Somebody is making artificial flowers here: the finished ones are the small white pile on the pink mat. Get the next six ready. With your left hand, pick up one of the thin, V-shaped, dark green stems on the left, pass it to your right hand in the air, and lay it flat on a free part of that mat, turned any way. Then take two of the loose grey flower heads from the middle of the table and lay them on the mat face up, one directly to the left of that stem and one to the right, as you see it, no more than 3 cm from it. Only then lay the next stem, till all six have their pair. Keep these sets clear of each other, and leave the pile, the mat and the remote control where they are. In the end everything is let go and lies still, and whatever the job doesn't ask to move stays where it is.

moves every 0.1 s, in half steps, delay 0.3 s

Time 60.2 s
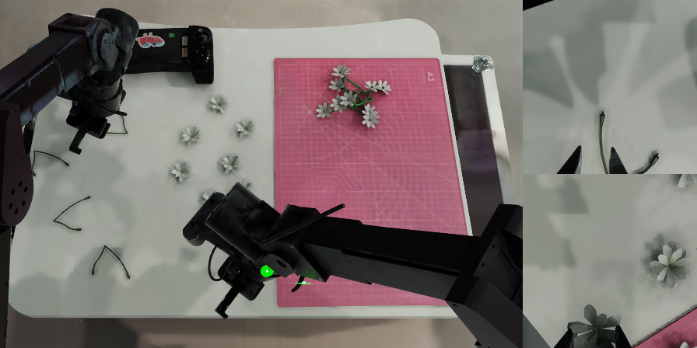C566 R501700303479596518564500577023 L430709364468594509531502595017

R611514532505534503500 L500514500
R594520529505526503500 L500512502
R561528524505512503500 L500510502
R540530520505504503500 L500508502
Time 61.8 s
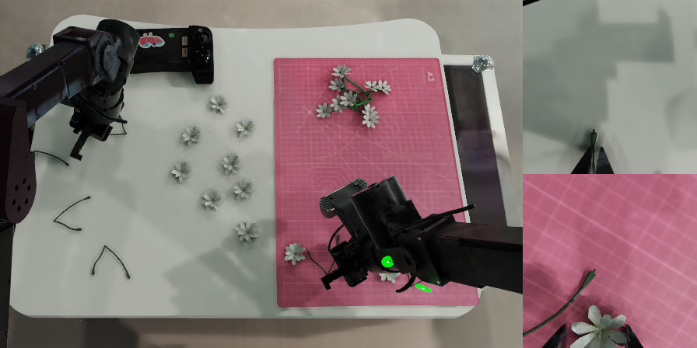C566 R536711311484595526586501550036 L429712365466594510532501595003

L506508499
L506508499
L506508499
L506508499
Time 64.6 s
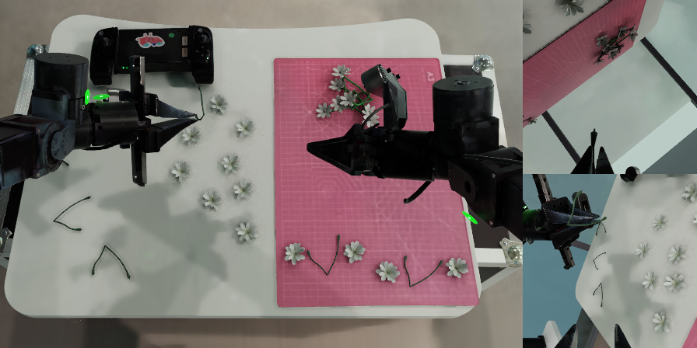C566 R514659332411537528545583533022 L481673349586537534498436577003

R463456524496502527500 L560444480512508464500
R469466521499502518500 L548454484510506472500
R477478518500502512500 L538462488507504479500
R487486510501502506500 L519474493504500487500
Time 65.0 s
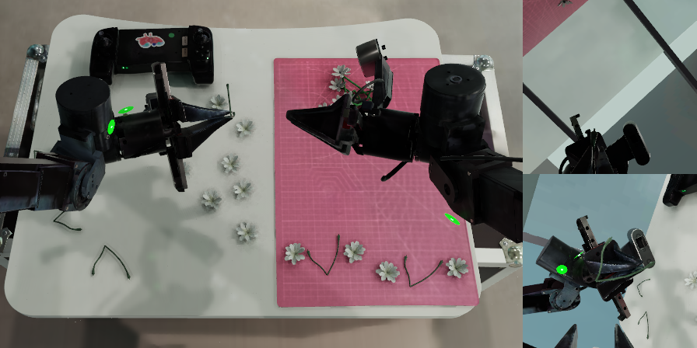C566 R507651337406518529527592529022 L493666346594511532484433572003

R495490505 L510482496503500493500
R499492504 L502488500
R499492504 L502490500
R499492504 L502490498
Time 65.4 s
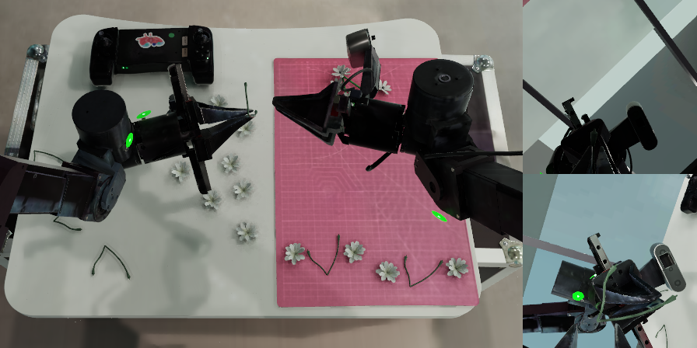C566 R504649339406514530523593528022 L497663345595503531479433571003

R499494504 L502488500
R498496502 L502490500
L502492498
L502494498
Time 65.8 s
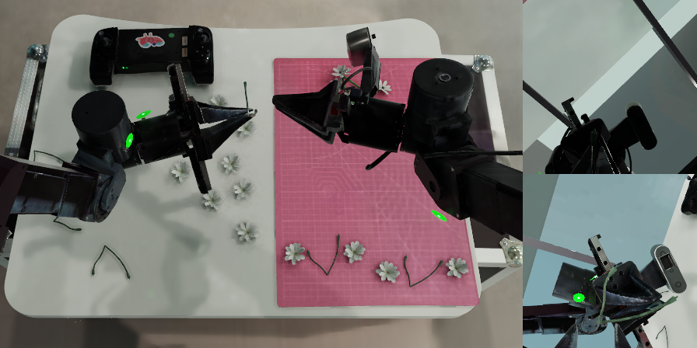C566 R504648340406514530523593529022 L497662345595502531478433571003

L502494500
hold
hold
hold
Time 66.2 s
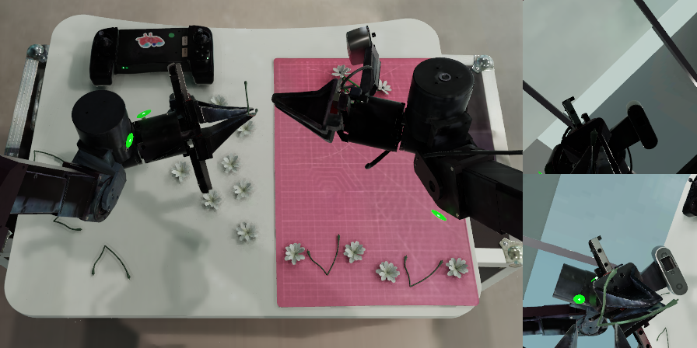C566 R504648340406514530523593529022 L498662345595502531478433571003

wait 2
R485502507498502502500
R471506511
R462506514497502505500
R464504516497504505500
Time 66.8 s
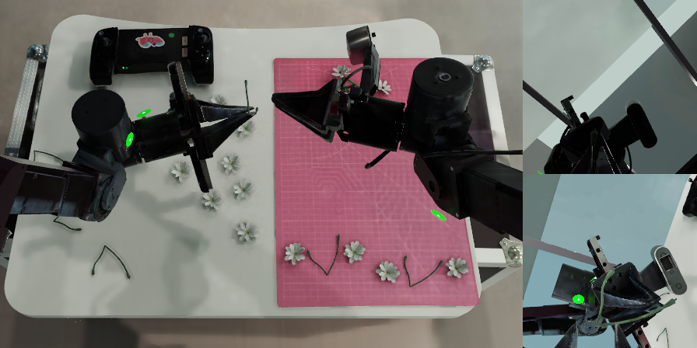C566 R503648340406513530523593529022 L498661345595502531478432570003

R470502513
R477502510
R491500506500500500478
R498500502500500500478
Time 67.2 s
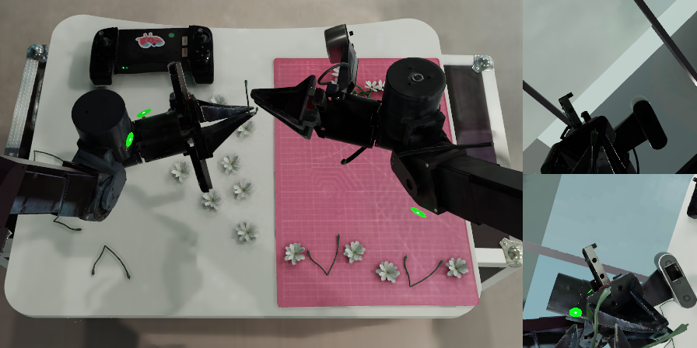C566 R496650342406512531521594527022 L498661345595502531478433570003

R500500500500500500490
hold
hold
hold
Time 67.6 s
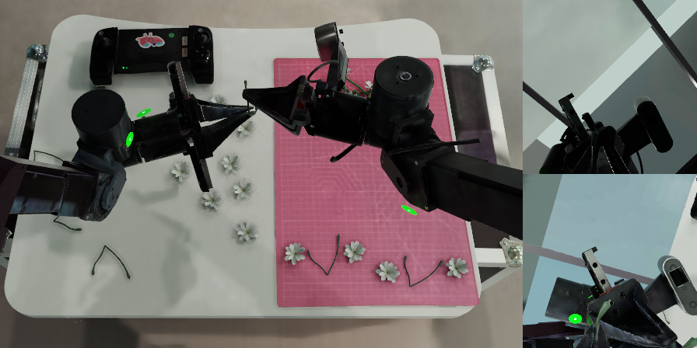C566 R494650343406512531521594527001 L498661345595502531478433570003

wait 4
L500500498500500500515
L500500498500500500515
L500500500500500500510
L497502505
L497502505
L497502505
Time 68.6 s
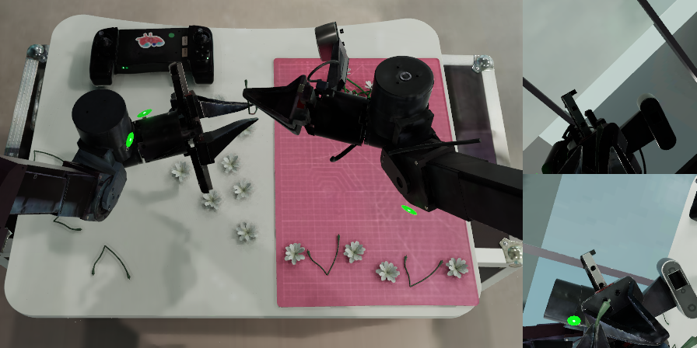C566 R494650343406512532521594527001 L498661344595502530479432571017

R523504492 L475506498498496502500
R544508485 L454512491
R577524477501500484500 L431522489487490516500
R595536472505500467500 L421530487479484530500
R596556470502500453500 L423538486470480539500
R590570469499498445500 L425550488465476544500
